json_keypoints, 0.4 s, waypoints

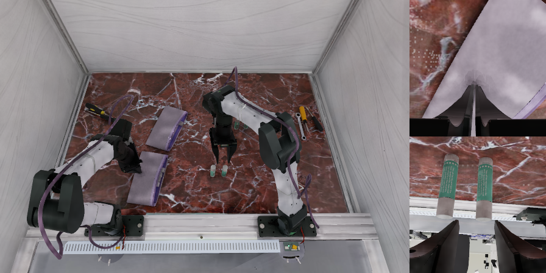R 226 -80 96, -35 1 -94, 9 -99 -4, 36. L 206 243 37, 22 -12 -97, 36 -91 19, 0. Camera -174 -3 941, 50 -1 -86, 0 -100 1
{"right": {"points": [267.5, -81.2, 208.9, 223.0, -52.1, 97.7, 228.3, -108.1, 95.2]}, "left": {"points": [180.0, 256.5, 153.5, 209.9, 233.5, 39.2, 202.7, 251.7, 35.4]}}

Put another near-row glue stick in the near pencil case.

{"right": {"points": [261.7, -83.2, 206.3, 208.9, -60.8, 97.3, 214.3, -116.3, 97.6]}, "left": {"points": [173.5, 258.5, 140.9, 198.4, 235.8, 25.3, 191.1, 254.0, 21.8]}}
